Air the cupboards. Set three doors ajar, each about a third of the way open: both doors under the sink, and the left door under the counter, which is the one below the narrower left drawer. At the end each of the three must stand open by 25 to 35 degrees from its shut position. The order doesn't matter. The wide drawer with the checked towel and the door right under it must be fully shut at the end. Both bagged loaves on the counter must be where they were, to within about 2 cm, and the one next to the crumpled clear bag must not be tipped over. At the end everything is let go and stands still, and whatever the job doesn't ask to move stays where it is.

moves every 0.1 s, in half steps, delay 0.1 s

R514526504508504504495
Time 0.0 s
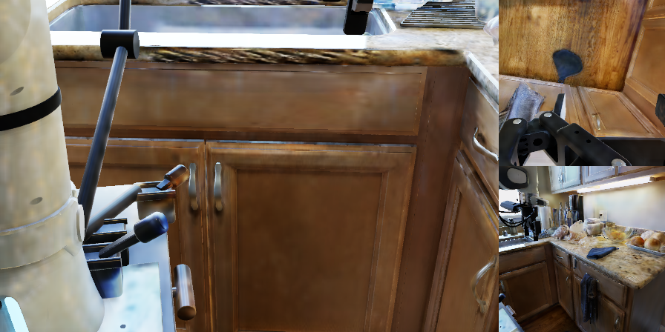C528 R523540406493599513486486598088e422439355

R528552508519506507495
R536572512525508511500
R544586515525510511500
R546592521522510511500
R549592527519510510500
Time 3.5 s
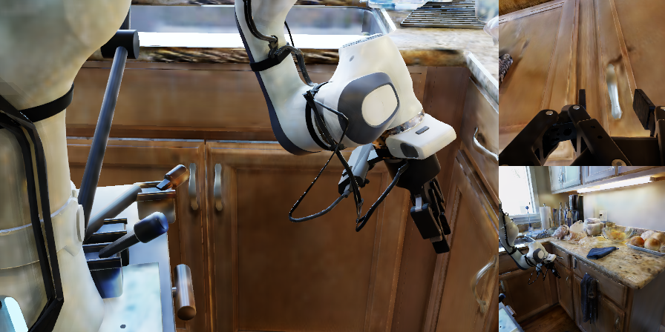C528 R578640446544588484533501595051e478500434

R541538512497502487500
R537532511498502488500
R530526509500502490500
R525522508499504493500
R520518509499504493500
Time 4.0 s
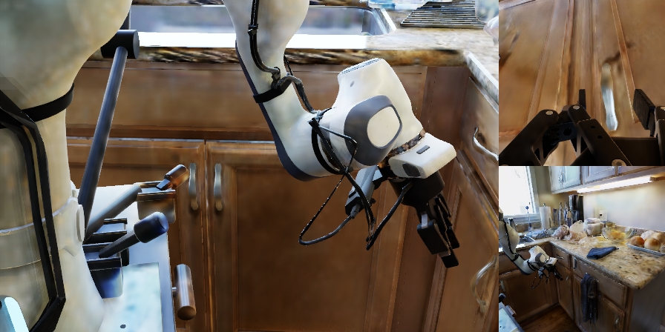C528 R583646446548586482533501594051e477510436

R519516507501502494500
R516516507499502496500
R515516506
R514512504
R510506502
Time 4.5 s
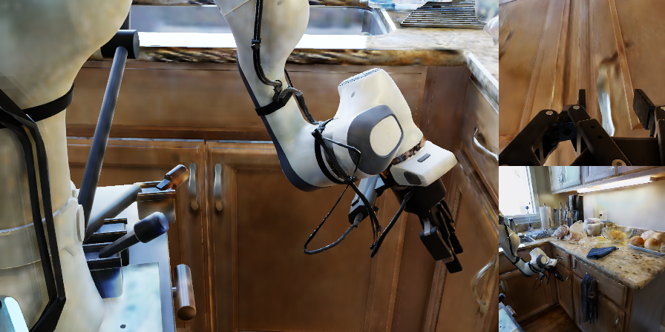C528 R585649447551584482533500595051e477515436

R508502501
R506500501
R506500501
R506500501
R504500499
R504500499
R504500499
R504500499
R504500499
hold
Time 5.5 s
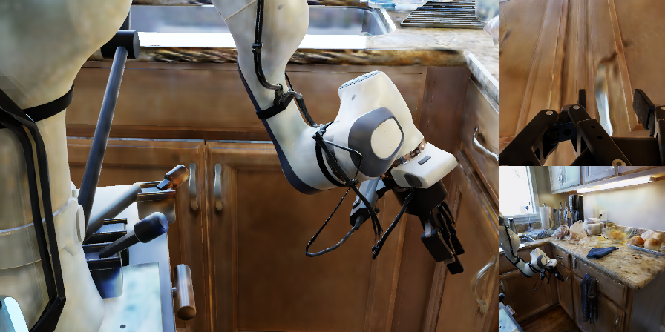C528 R586649448551584482533500594051e477517436

hold
hold
hold
hold
hold
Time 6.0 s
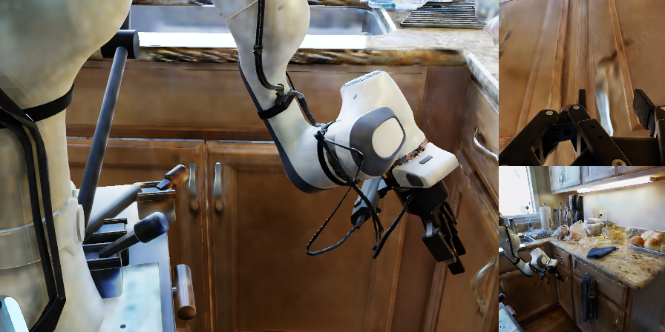C528 R586650447551584481534500594051e478519436

R514520491
R529540481
R540554480
R547560479
R543550485
R533538496
R519524505503500500460
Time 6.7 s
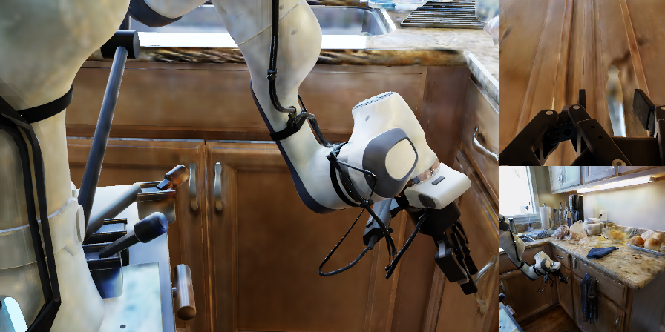C528 R592658443551584480534501594051e482525434

R510512509503500500460
R505506509503500500460
R504502505503500500462
R504502502501500502471
R504502499501500502480
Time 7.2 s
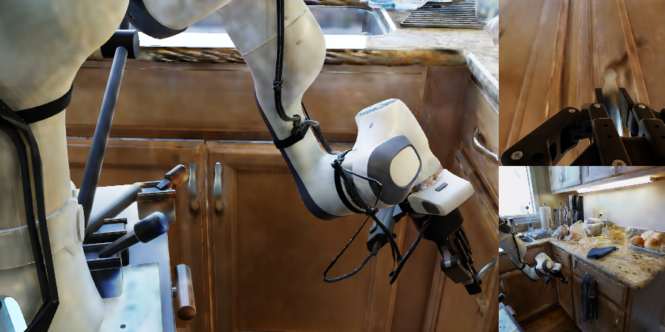C528 R593659444552584481534500594019e483528433

R503502497501500502484
R503502497501500502484
R503502497501500502483
R503502497
R503502497
R503502497
R503502497
R489494499501504502490
R477488501503508503490
R447488508502518506490
R418488514504526507490
R409488516504528507490
R394488523504528507490
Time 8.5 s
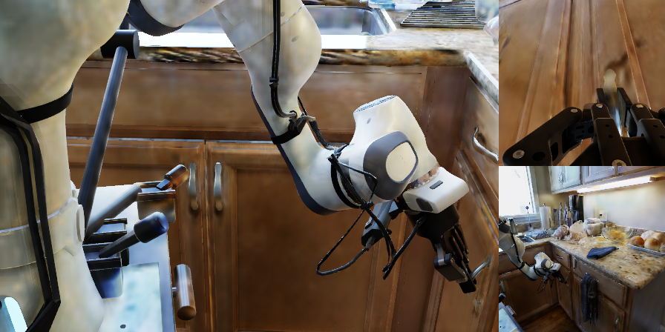C528 R588659445548585477542500591017e480526434

R388488531505530509490
R382488536505530509490
R381488544506530508490
R382488549506530508490e444452520
R390488549506528508490e452454517
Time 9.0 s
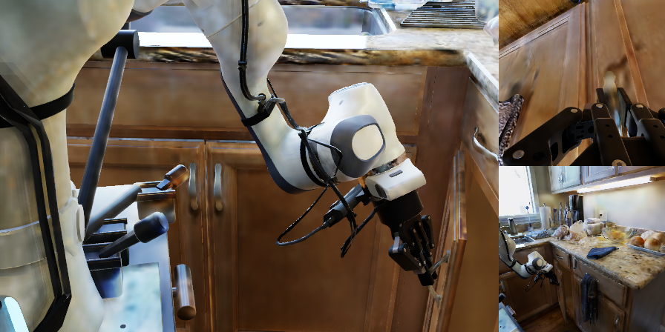C528 R572659450540587470559500581017e471523438

R397488554508526509490
R401488556508526509490
R416488549509520508490
R432488541506516508490
R453488528505510506523
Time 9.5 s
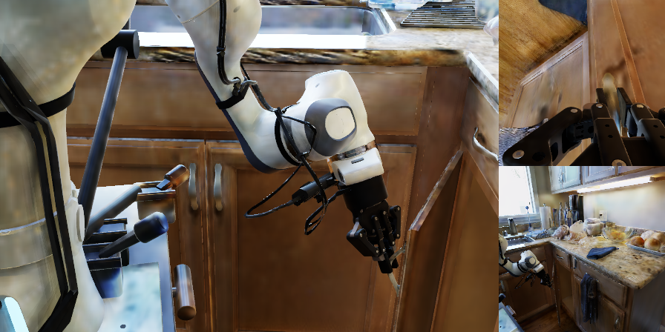C528 R558659458533589467571500571017e465520440

R468488518504506505523
R476488512504502505523
R480488507503502503515
R478488505503502503506
R480488504
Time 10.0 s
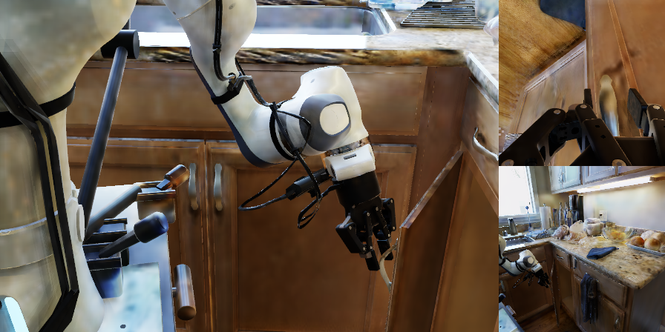C528 R557659460532589468571500570040e464519440

R480488504
R480488504
R480488504
R480488504
R481490503
R483490498
R475468508
R467444520
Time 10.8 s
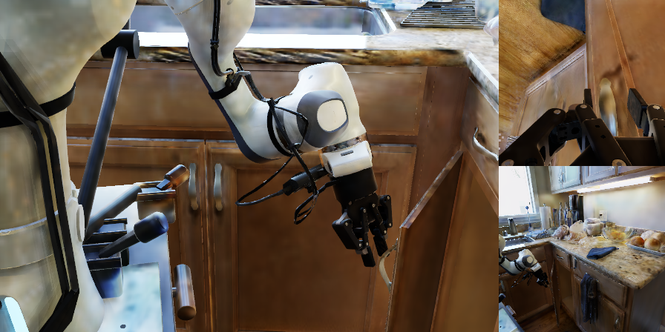C528 R555658461531590469572499570040e463516440

R450420531508508509500
R440402537517516517500
R436406532525522526500
R434418527531524534500
R433438522535524539500
